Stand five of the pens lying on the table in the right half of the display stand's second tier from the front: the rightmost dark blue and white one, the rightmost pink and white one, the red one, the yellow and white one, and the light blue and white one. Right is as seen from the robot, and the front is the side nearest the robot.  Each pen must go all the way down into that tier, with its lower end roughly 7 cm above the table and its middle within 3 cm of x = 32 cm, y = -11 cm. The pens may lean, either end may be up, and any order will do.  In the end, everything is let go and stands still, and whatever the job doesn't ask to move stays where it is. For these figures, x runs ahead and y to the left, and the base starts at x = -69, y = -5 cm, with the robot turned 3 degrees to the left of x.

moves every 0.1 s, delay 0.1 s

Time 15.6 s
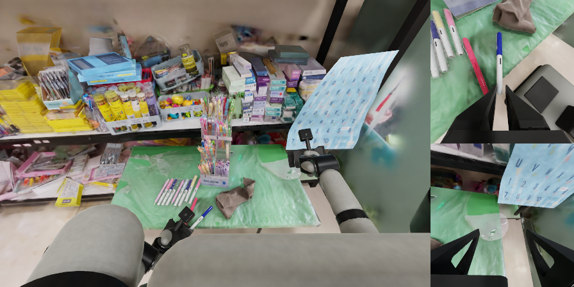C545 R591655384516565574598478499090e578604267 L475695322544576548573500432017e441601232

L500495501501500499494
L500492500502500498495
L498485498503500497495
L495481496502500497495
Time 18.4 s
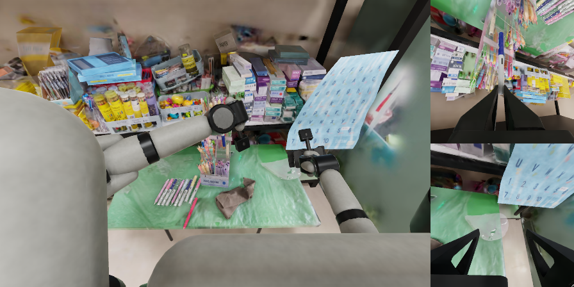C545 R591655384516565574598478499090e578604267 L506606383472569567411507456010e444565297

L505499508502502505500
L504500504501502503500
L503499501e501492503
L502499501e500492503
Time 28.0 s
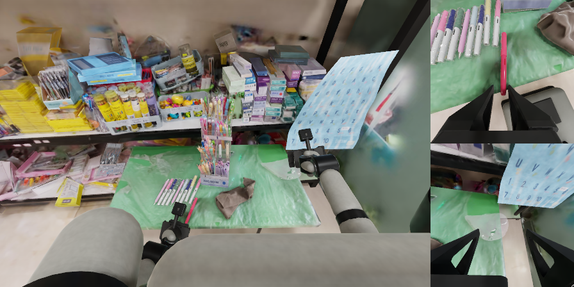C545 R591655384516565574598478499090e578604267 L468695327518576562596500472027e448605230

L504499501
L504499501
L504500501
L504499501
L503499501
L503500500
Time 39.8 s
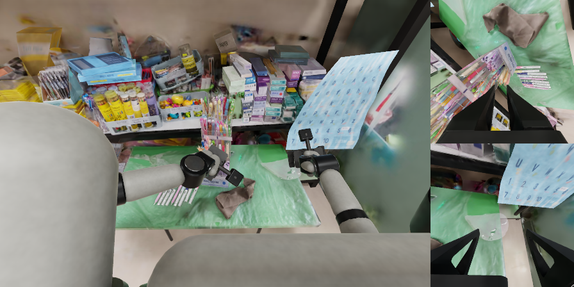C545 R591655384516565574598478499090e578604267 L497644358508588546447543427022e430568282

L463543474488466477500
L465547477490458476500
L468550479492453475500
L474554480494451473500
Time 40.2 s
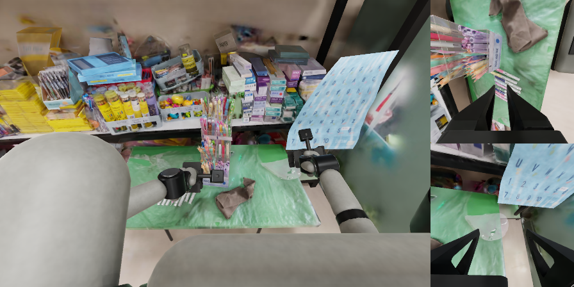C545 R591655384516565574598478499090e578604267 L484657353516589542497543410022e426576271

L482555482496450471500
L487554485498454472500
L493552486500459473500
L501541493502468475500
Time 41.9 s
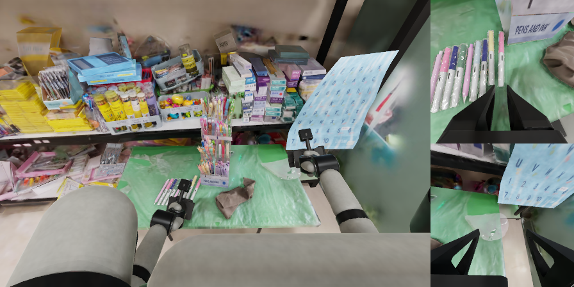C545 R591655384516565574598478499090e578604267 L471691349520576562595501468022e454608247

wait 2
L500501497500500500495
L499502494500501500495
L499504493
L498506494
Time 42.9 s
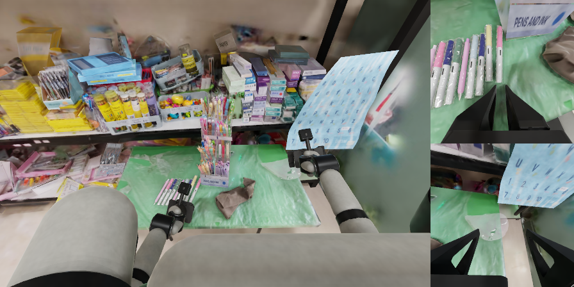C545 R591655384516565574598478499090e578604267 L471694347522576562595499468017e454608246

L500501503
L499500503
L499500502
hold
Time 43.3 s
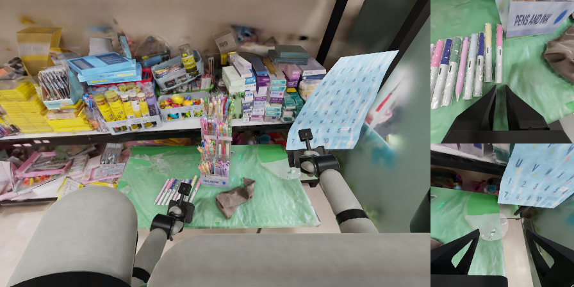C545 R591655384516565574598478499090e578604267 L471695348522576562595499468017e455608246

hold
L498499502500501502500
L496498502499502502500
L497499501
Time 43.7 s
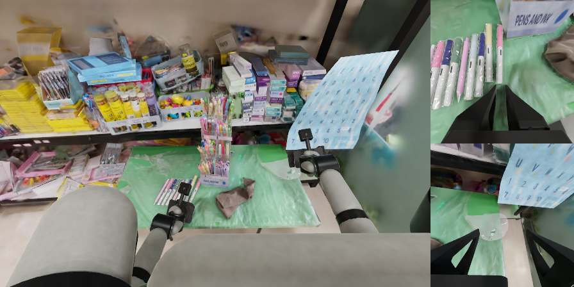C545 R591655384516565574598478499090e578604267 L471694348522576562595499467017e455608247

L498500499
L500501501
L501502503
L501501505
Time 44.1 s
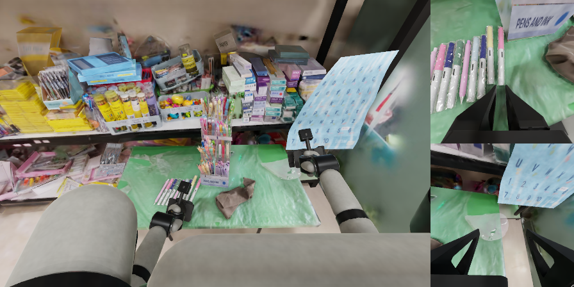C545 R591655384516565574598478499090e578604267 L470694349521576561594500467017e454608248

L503501505
L504501505
L505501505499500501500
L505503503
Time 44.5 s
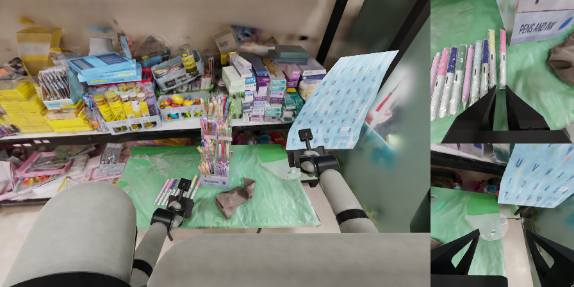C545 R591655384516565574598478499090e578604267 L470693352521576562594501467017e455608250

L505503503
L503503502
L503502502
L503502500
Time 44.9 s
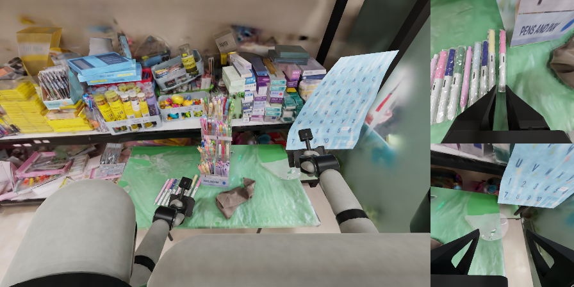C545 R591655384516565574598478499090e578604267 L471694354520576561595501468017e456608252

L503501499
L503501499
L503501499
L503501499
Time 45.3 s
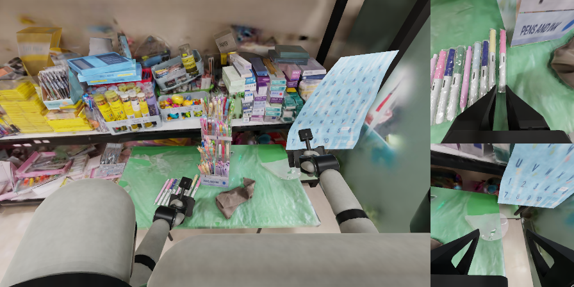C545 R591655384516565574598478499090e578604267 L471695354520577561595501468017e456608252

L503500499
L503500499
hold
hold
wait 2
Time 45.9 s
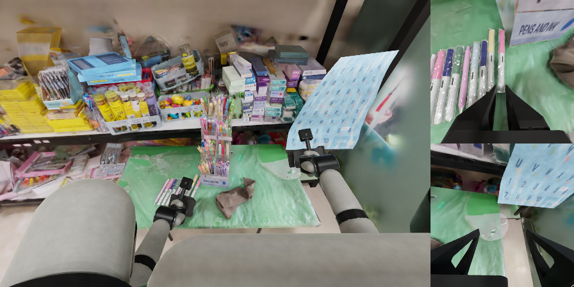C545 R591655384516565574598478499090e578604267 L471695354521577561594501467017e456608253

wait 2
L500501501
L501501504
L501499505500501500495
L502498504501501499495
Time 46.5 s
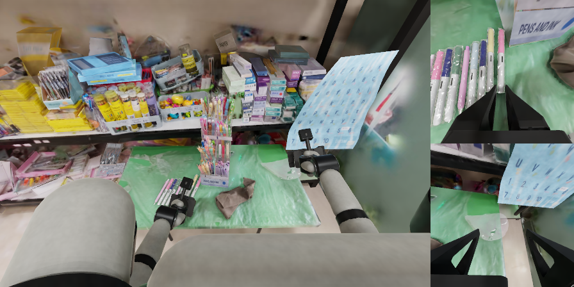C545 R591655384516565574598478499090e578604267 L471695354520577561594501467016e456608253

L501499502501500499494
L501500500500500499495
L500500500500500500495
L501500500500500500495
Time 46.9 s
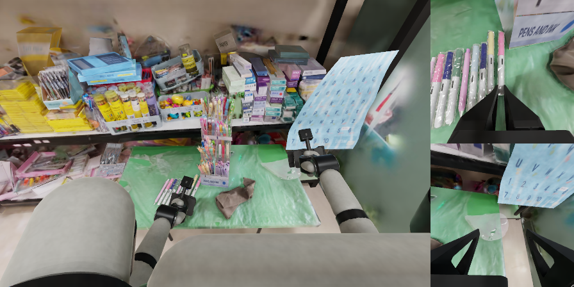C545 R591655384516565574598478499090e578604267 L472694355521576561594501466010e456608254

L501500500500500500506
hold
L500496498501500499500
L500492496503500498500
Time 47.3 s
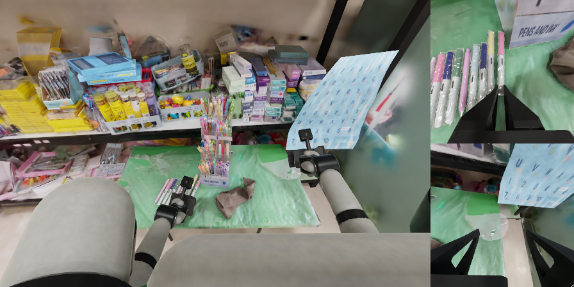C545 R591655384516565574598478499090e578604267 L472694355521576561594501466010e456608253

L495486488504500498500
L492484478503499498500
L487482473501502502500
L484483473498504507500
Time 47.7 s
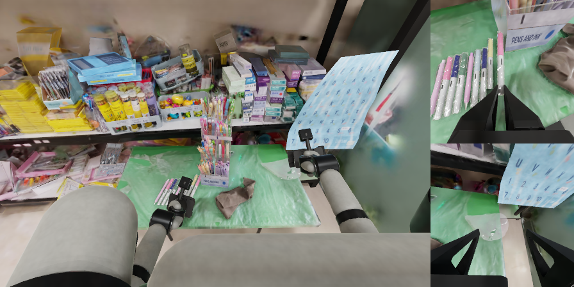C545 R591655384516565574598478499090e578604267 L472687350523573565593502464010e452607245

L483474473497513515500
L485463474497520520500
L492457479497532525500
L501455485496540527500
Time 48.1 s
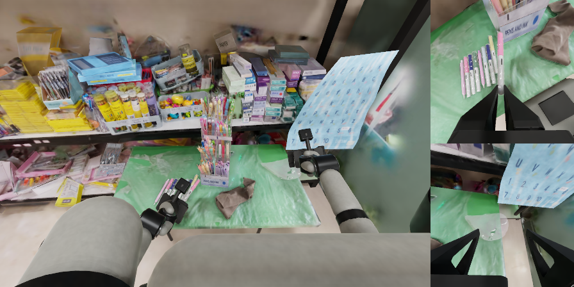C545 R591655384516565574598478499090e578604267 L467675341520579558581520445010e438599239

L505451495498545528500
L505443508501546528500
L511441516504546527500e468436548
L515441521506545525500e481443542
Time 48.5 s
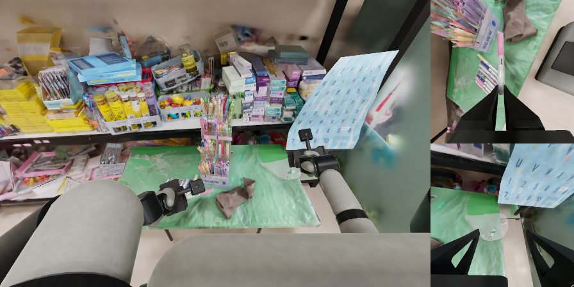C545 R591655384516565574598478499090e578604267 L472657337520588543522538410010e419578250

L519440529508540524500
L522440533510535523500
L530445534510528522500
L533449536510523521500
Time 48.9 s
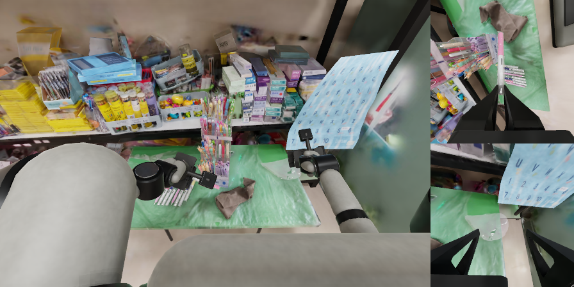C545 R591655384516565574598478499090e578604267 L479635347512590543459544420010e416563264

L535452540511516521500e520498540
L532456543511512522500e526497545
L532460545511509523500
L531462548511507524500
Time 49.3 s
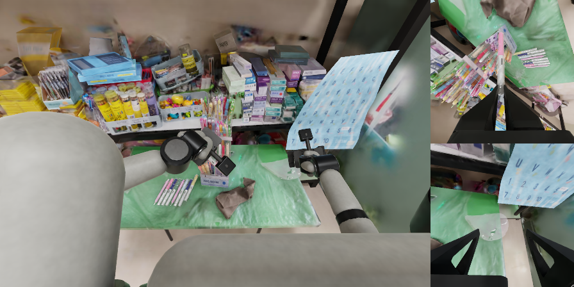C545 R591655384516565574598478499090e578604267 L492619361495584554430535438010e424563278

L529474541508507523500
L526482537506507522500
L518488533505507520500
L516492527504507518500e528486525
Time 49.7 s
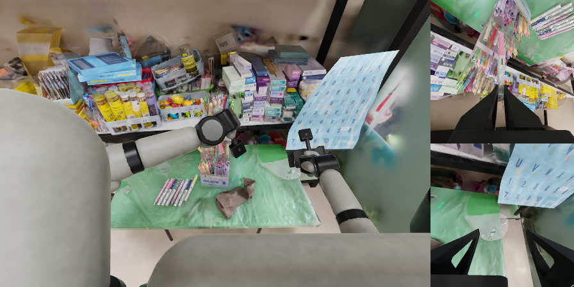C545 R591655384516565574598478499090e578604267 L500610378474572564416516448010e438563293

L511496519502506514500e520485518
L507496515501505511500
L504495511501503506500
L503498505501502503500
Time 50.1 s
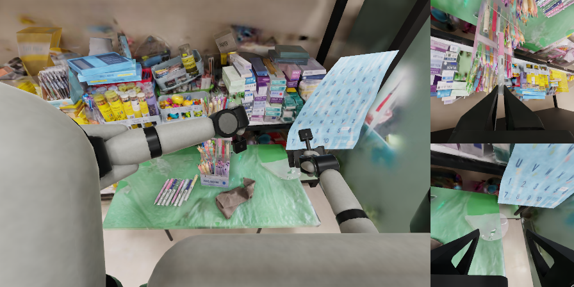C545 R591655384516565574598478499090e578604267 L504609385467565568411502455010e446559300

L502500501
hold
hold
hold
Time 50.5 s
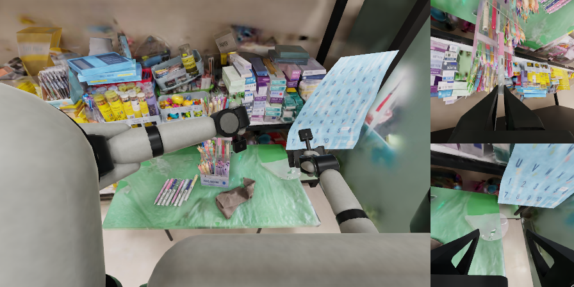C545 R591655384516565574598478499090e578604267 L504609385466564569411501455010e447559300

hold
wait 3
L500503501
L500506501
L500511500
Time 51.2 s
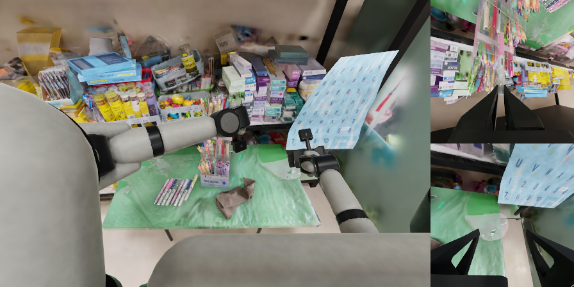C545 R591655384516565574598478499090e578604267 L504609386466564569410501456010e447559300

L501514499
L501519498
L500522497e504504500
L500523498e504504500
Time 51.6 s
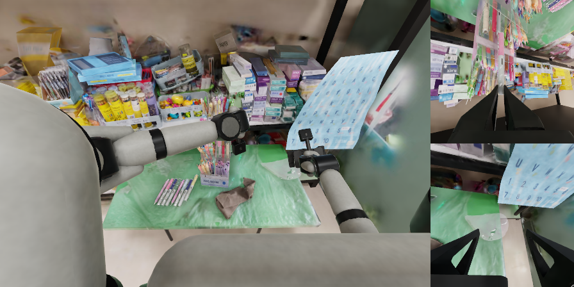C545 R591655384516565574598478499090e578604267 L504614387466563570410500456010e448561300

L500524498
L501523500
L500526499
L499530497
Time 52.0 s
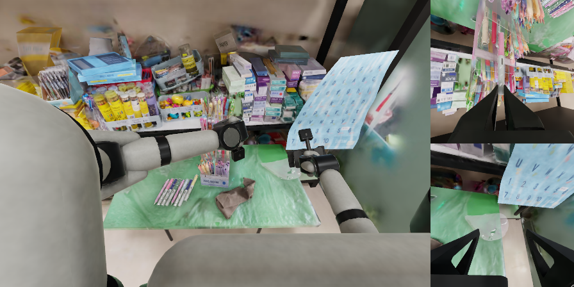C545 R591655384516565574598478499090e578604267 L504622387466563570410500457010e451564300

L500530497
L500530497
L500530497
L500529497
